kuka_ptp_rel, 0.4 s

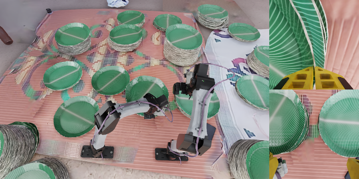R joints -14 79 97 -82 -7 -10, 285 -279 299, 46 1 -89, -3 -100 -2, 94. L joints -59 110 87 -58 -16 30, 241 -83 96, 30 2 -95, -95 -3 -30, 2. Camera -185 -5 982, 57 2 -82, 3 -100 0

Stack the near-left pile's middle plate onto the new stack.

R: GRIP(94.4)
L: PTP_REL {A1 -0.03, A2 -0.01, A3 -0.74, A4 0.81, A5 -0.02, A6 -0.03}
L: GRIP(0.0)
